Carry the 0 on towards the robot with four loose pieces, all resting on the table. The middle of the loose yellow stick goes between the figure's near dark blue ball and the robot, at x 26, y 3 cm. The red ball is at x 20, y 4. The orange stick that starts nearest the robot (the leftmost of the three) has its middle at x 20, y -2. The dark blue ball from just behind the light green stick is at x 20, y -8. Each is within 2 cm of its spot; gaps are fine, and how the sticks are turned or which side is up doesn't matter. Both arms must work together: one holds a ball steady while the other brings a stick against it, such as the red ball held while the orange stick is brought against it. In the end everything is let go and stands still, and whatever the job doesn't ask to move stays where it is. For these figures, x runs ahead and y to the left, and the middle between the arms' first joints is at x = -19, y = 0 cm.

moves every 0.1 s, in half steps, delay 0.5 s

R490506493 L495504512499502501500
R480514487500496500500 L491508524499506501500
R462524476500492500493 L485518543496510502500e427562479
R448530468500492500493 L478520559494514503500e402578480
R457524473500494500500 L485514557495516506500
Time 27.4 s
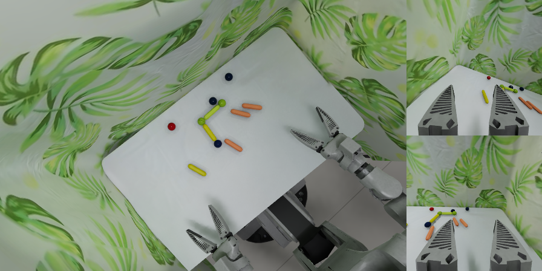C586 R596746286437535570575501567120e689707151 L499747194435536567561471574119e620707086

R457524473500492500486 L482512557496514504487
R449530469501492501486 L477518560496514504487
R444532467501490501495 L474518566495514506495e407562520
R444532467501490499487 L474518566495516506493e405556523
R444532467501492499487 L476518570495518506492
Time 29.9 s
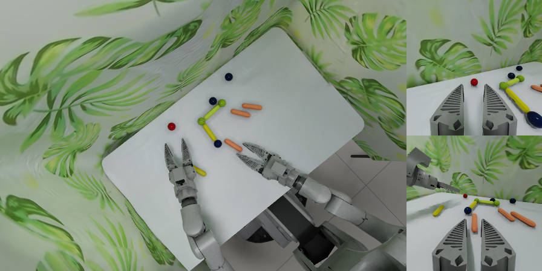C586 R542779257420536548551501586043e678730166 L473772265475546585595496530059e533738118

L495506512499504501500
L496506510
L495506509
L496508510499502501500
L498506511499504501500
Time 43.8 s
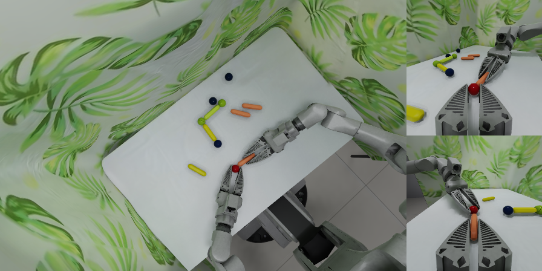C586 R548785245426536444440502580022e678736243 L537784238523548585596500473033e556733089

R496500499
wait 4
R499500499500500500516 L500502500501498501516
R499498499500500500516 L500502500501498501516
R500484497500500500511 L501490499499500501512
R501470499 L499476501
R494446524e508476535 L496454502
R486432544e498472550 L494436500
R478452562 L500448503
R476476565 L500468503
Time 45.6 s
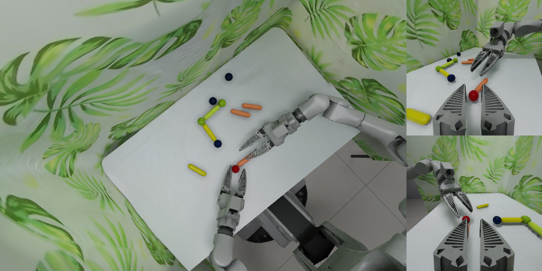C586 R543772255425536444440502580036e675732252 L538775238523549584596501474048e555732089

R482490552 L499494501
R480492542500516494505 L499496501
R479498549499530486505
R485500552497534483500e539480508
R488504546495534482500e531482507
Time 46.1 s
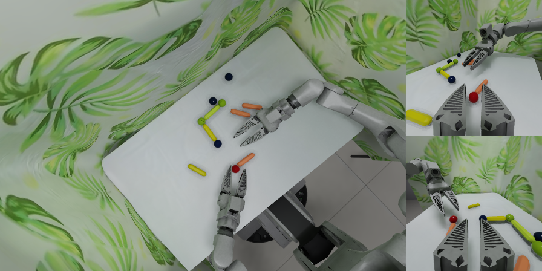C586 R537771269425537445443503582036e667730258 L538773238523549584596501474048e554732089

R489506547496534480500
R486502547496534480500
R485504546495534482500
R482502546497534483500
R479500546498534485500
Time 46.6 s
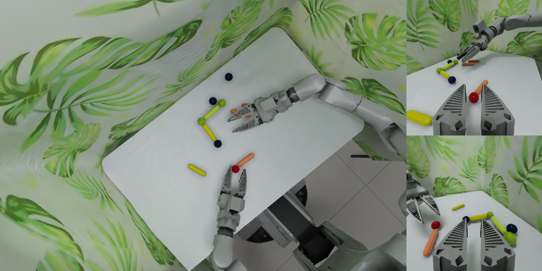C586 R530769282417543464464509593040e667727261 L538773238523548584596501474048e554732089

R478498545497534486500
R476500541497532486500
R474502534497526486500
R478498523497520492500
R482500519497518494500
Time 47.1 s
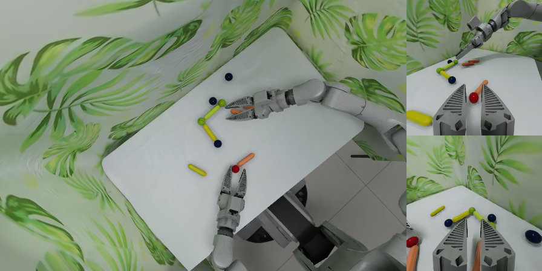C586 R525770296418556490498515599040e665727262 L538773238523548584596501474048e554732089

R485508513497514494500
R486508512497512494500
R489504512498510496500
R490504507498508496500
R495502506499506499500e495494509
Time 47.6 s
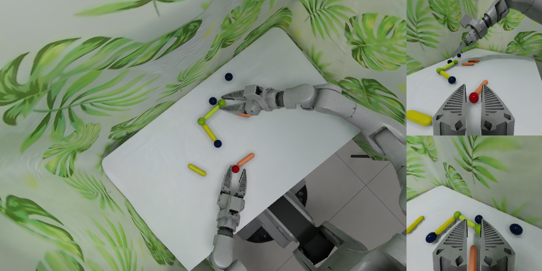C586 R520771305424565508523515596040e652731260 L538773238523548584596501474048e554732089

R496504504499506499500e500492511
R499510513501508496500
R496510507498508496500
R496508496497504497500
R497502497e503494508
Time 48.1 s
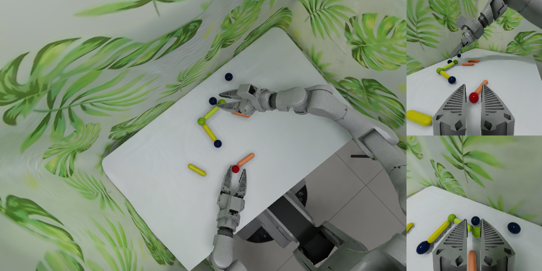C586 R517773307427567512531516594040e645733258 L538773238523548584596501474048e554732089

Re509492511
R505502510
R502502504
R501504501
hold
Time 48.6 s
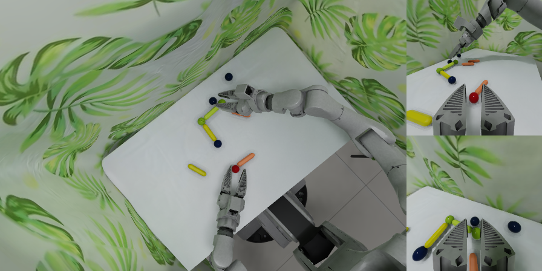C586 R516774307429569515536516592040e643732259 L538773238523548584596501474048e554732089

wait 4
L499500501e503500500
L492498509503496500500e504502501
L486498517504490501500e507502501
L481498526506486500500e507504501
L478496529507482498500e509506505
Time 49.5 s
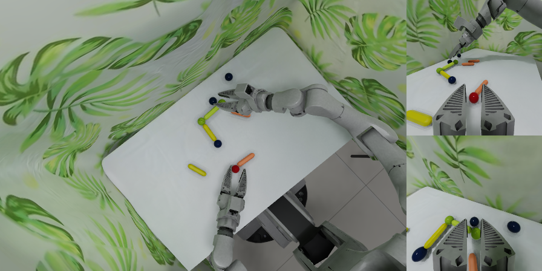C586 R517775309430569516536515592040e644731260 L538773238523548585596501474048e555732089

L470496532507478501500e510506507
L464496532507474501500e512508508
L460494531507472498500e513510509
L457496528507470498500e515510511
L453498522507466498500e515510511
L451500515506464497500e516510509
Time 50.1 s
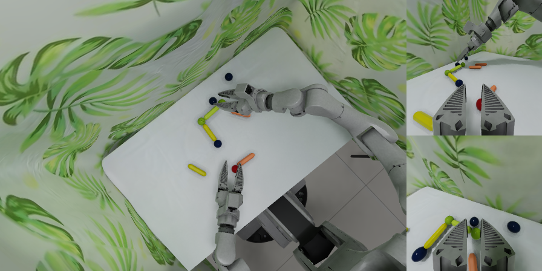C586 R517775309430569516536515592040e644731260 L531771245509544590599503488048e556733090

L452506505504464496500e516510512
L453510495501462496500e517510511
L456514486500462494500e519510512
L461518477500464494500e519508512
L468520470497464494500e517508511
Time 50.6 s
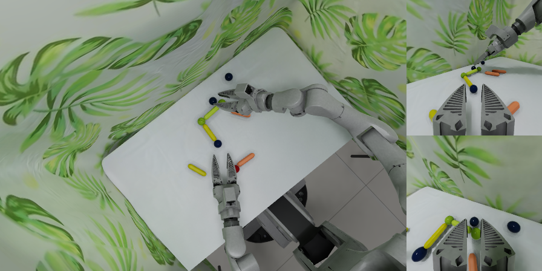C586 R517775309430569516536515592040e644731260 L518769251482537591598503518048e559736092

L473522464494466495500e517508511
L477524460494468495500e517508511
L484524458494470495500e516506509
L490524458494474495500e514504508
L494522459494476495500e513504507
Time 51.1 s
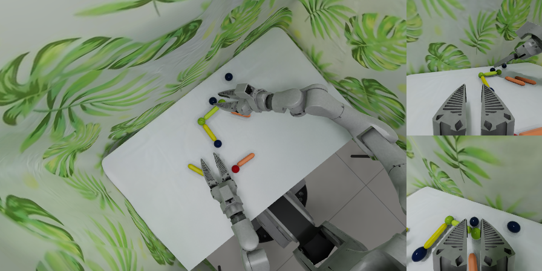C586 R517775309430569516536515592040e644731260 L506771247454538580586499550048e563738095

L500520462494480495500e513504507
L502516469494486497500e510502504
L503514476496490499500e509502503
L505510486497494497500e506502503
L505506494e503502503
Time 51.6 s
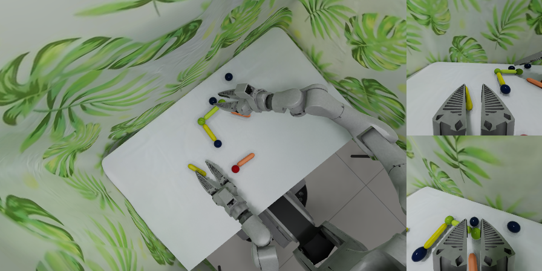C586 R517775309430569516536515592040e644731260 L501776236436544563570499571048e567740098

L506504500
L504504501
L504504501
L506504500
L504504501
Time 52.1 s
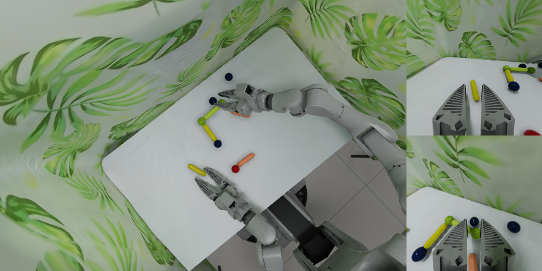C586 R517775309430569516536515592040e644731260 L500778231432546556564500577048e569740099

hold
hold
hold
hold
hold
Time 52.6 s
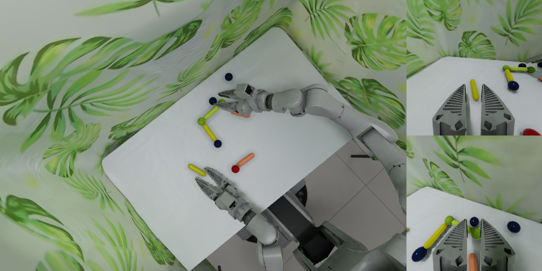C586 R517775309430569516536515592040e644731260 L501779231432547556564500577048e569740099

R496506499 L496506502
R492514500 L492512506
R486524506 L482518513
R480530506 L477522519
R480526506e497494506 L475520518
R483522506e497494509 L478516515
R489512515 L483510512
R492510509 L486506509
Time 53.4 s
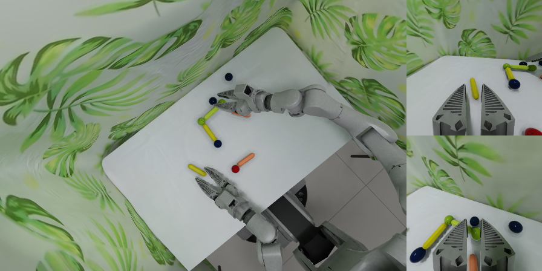C586 R515778309430570516536516592040e643731260 L500782232432547556564500577048e568741100

R493508505 L489502509
R494506503 L492500506
R496504502 L493500505
R496502502 L494500503
R497500500500500500485 L496500502501500501464
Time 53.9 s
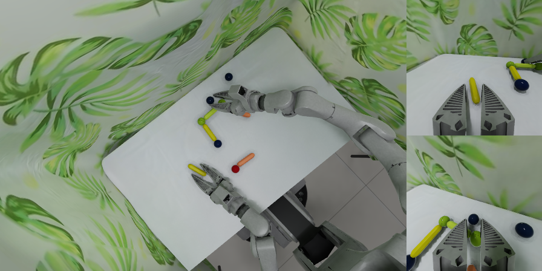C586 R512783310430569516536516592040e642731260 L496787235432547556564501577048e566742103

R499498501500502500485 L497500500501500501464
R499498501500500500495 L499500499500500500482
L499500499500500500491
R506490500 L499500499500500500491
R513484501 L499498499500500500491
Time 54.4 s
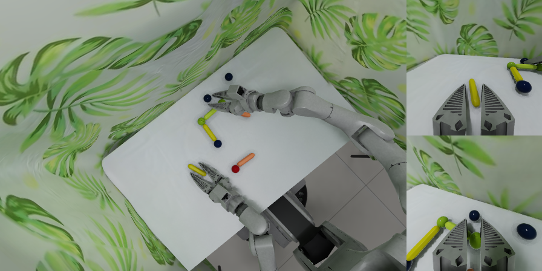C586 R511784310430569516536516592032e642731260 L495787236432547556564500577030e565743104

R523464496 L500490497
R531460493 L504484496
R522474494e526492513 L503486497
R515486495e523490513 L505480494
R511486502 L508472491
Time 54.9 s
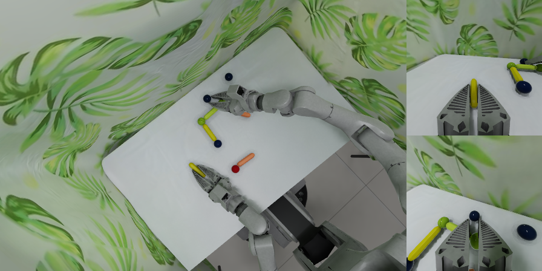C586 R511782310429569516536516592025e642731261 L495787236432547556564500577021e565742104

R507484501 L508472491e517500497
R507486501 L507478493e517500499
R507490501 L504480496
R506496500e515490511 L500488497
Re516490512 L498490496
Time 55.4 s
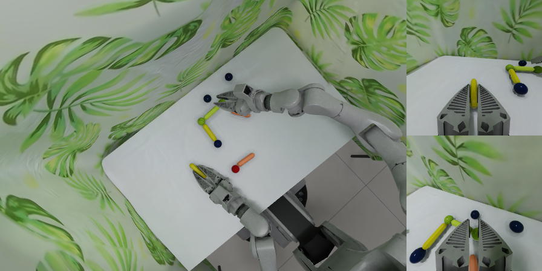C586 R516776308430570515536516592025e646729263 L496782235432546557564500577021e566742103

R500496506 L500488494
R499496501 L500486494
L500488494
L501488496
L501490496
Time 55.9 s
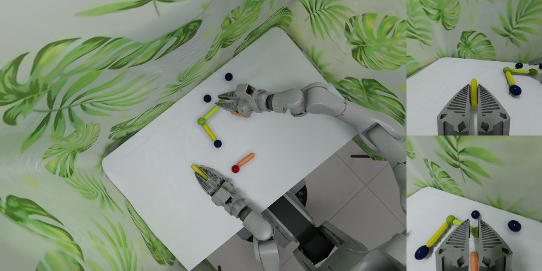C586 R518774308430570515536516592025e648728264 L498778234432547557564499577021e568742103

Re509492508 L500494497e513502504
Re509492508 Le513502504
R500494508
L496498499
L496496499
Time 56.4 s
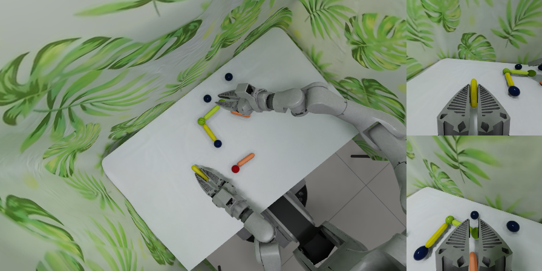C586 R517774308430569516536516592025e648727265 L498776234432547557564500577021e569742102

hold
hold
hold
hold
hold
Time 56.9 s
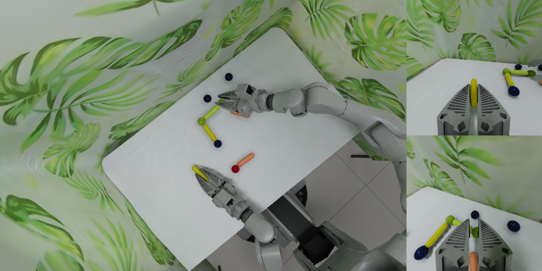C586 R517774308430569516536516592025e649726266 L498776233432547557564500577021e570742103

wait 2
R496504502506500503530
R490506505510498504530
R480514504517494508515
R471518508524492512500
R468528505520492511500
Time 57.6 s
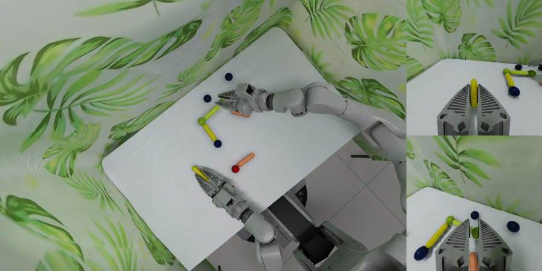C586 R517774308430569516536516592025e650727266 L498775233432547556564500577021e570742103

R466534507514494508500
R474534511507498504500
R479528505
R482518505
R486514503
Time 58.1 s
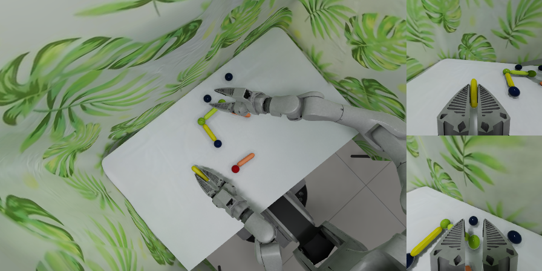C586 R511776310424560523531503595055e652728263 L498775233432547556564500577021e570742103

R490508502
R493506502
R494506500
R497506500
R497502500499498499471
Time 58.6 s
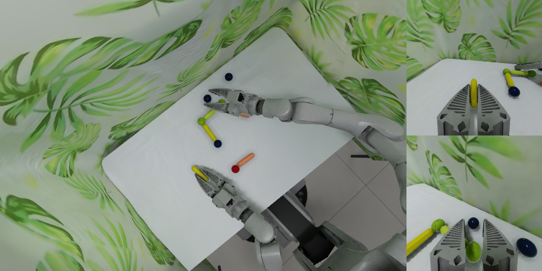C586 R506783312423558524530500595055e650730261 L498775233432547556564500577021e570742103

R499500499499498499471
R500500500500500500489
R501502499500500500492
R503494497500500500492
R506482497500500500492
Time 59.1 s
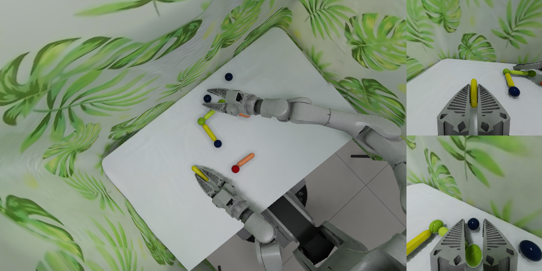C586 R505784313422558524530500596038e649731261 L498775233432547556564500577021e570742103

R513460498
R518444501
R517452499
R514466499
R507482501e500502497
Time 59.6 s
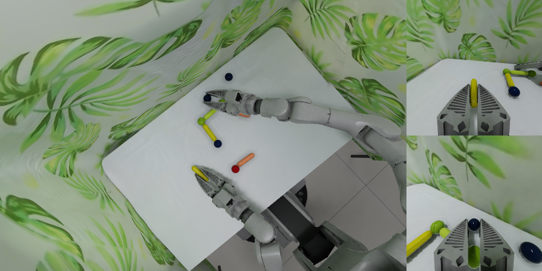C586 R505782312422558523529500596034e649730262 L498775233432547556564500577021e570742103

R503494503e497506494
R501502496
hold
hold
hold
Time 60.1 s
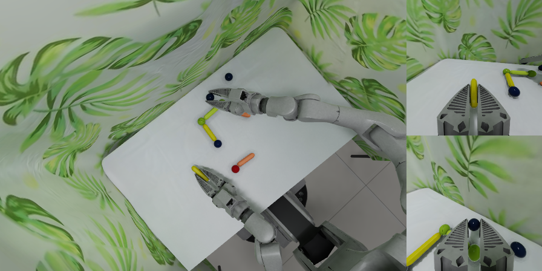C586 R508772312422558524530500595034e651728264 L498775233432547556564500577021e570742103

hold
hold
R512500490499496501490 L513500509500502500490
R520502478500490503490 L526500516500506500490
R537506466500484506490 L546500529500512500490
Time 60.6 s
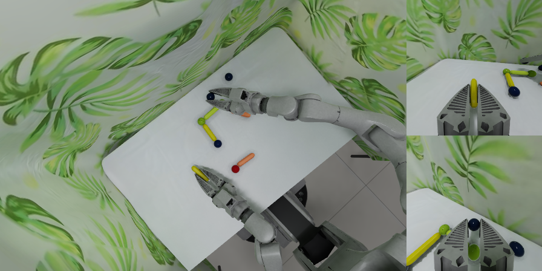C586 R508772311423559524530500596034e652729263 L498775233432547556564500577021e570742103

R549506456500480506490 L558500537500514500490
R551508460502482504490 L555498538500514500490
R549508459500480506490 L554500536500514500490
R552508453500478506490 L558502540500516500490
R555510453500478506490 L562502542499516501490
R538508467500486503490e542490487 L541502527499510501490
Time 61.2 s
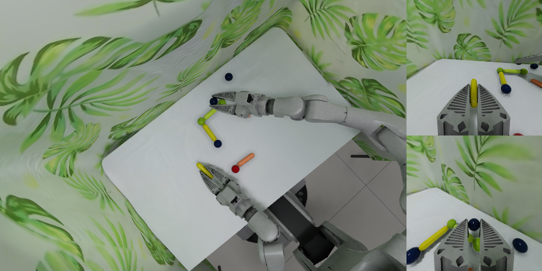C586 R514772304418556514519502598034e661727263 L506775239436546561569500573021e569743104

R540508469500486503490e538490486 L530512520500508500490
R546510450497480506490 L536522523500512500490
R555512447499478507490 L539524525500512500490
R539510470500486503490 L525516517500508500490
R540510472500486503490 L509518508
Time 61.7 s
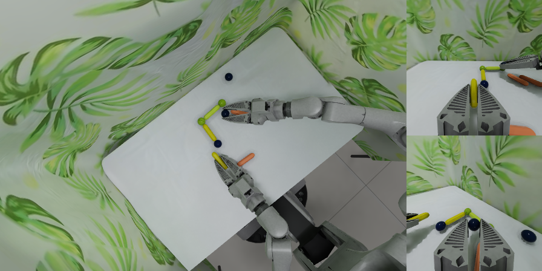C586 R525773293414552500501502600034e677722262 L519774248443546568577500564021e568743106

R545504460500482506490 L503522503
R555510453500480506490 L503528500
R537510472500486503490e519500485 L503520500
R537508472500486503490e515506481 L503516500
R546510453497482506490 L503514500
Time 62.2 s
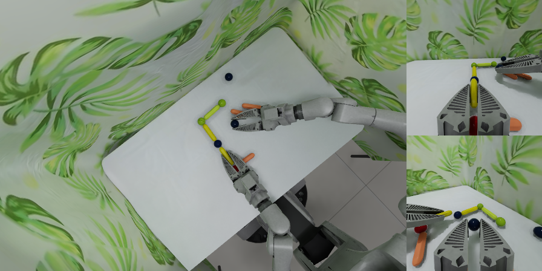C586 R535773281413547485484503599034e686718259 L526779252449546572581500558021e566744107

R553512446497478506490 L503516500
R536508470500486503490 L503512500
R530510476500488503490 L504508498
R536512470499486504490e506514479 L503506500
R533514470499488504490e506518476 L503508500
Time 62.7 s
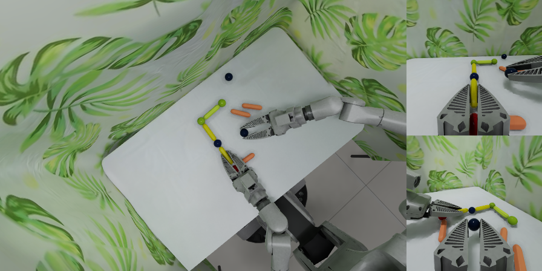C586 R546774270415543470468502595034e691716256 L525784252449546572581500558021e565743106

R522512477497494503490 L503506500
R514516488 L503504500
R508520494
R505522494500498500490
R505520494
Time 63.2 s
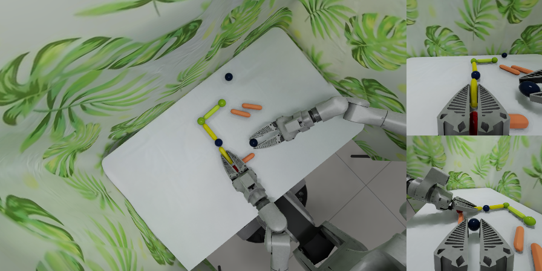C586 R555776261418540458455501589034e694717253 L525786252449546572581500558021e565743106

R500512500
R499510499
R497510497
R497510497
R498508496
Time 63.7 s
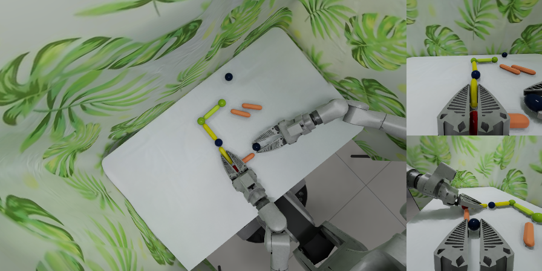C586 R558781259419539457453501588034e694719251 L525786252449546572581500558021e565743106

R497506494
R497504497
hold
hold
hold
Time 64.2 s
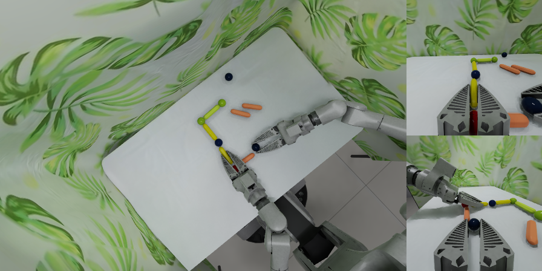C586 R557783258419539457453501588034e693721250 L526786252449546572581500558021e565743106

R500502500500500500516 L500498500500502500516
R500502500500500500516 L500498500500502500516
R501494501500500500511 L503492494500500500512
R499482501 L507486490
R499456501 L516466474
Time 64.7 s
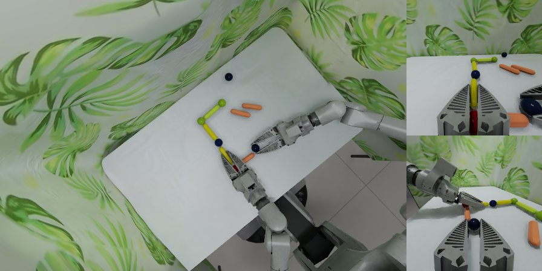C586 R557783258419539456453501588034e693721250 L526786252449546572581500558021e565743106

R500436500 L525448461
R504438496 L528446458
R505444494e520474502 L527450459
R505460494e514492491 L520466470
R508480486 L513480480
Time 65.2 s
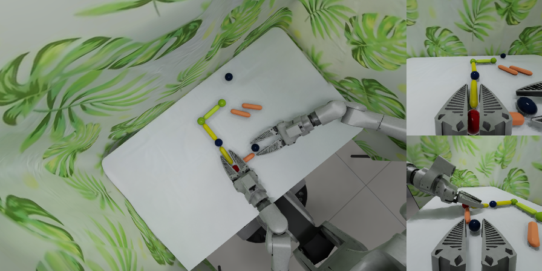C586 R556779258419539457453501588048e694719251 L527782250449546573582499558036e566742104

R504490490 L507492490
R503496494 L501498496
R501496496
R500496497
R500496497
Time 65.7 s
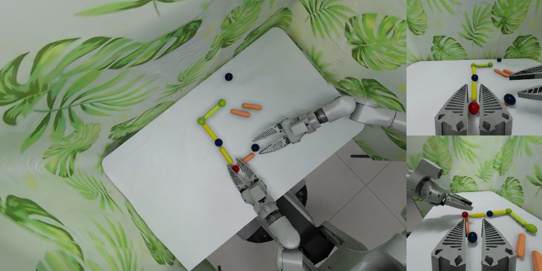C586 R557767259419539457453500588048e698713253 L533771242449546573582499557036e569740098

R500496497
R499496499
hold
hold
hold
hold
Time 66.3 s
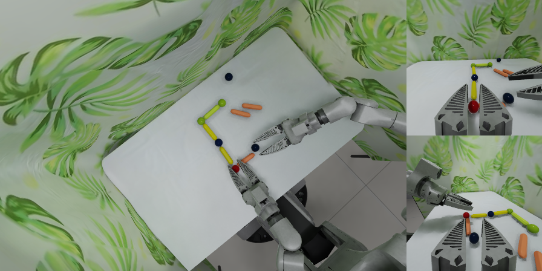C586 R557766258419539457453501588048e698713252 L533771242449546573582499557036e569739097

hold
hold
hold
hold
hold
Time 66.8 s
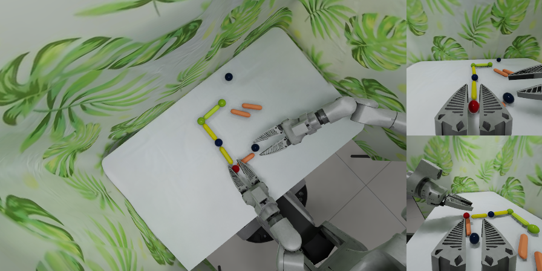C586 R557766258419539457453501588048e698713252 L533771242449546573582500557036e569739097

hold
hold
hold
hold
hold
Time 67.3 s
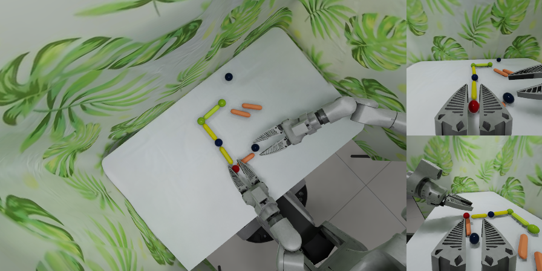C586 R557766258419539457453501588048e698713252 L533771242449546573582500557036e569739097

done
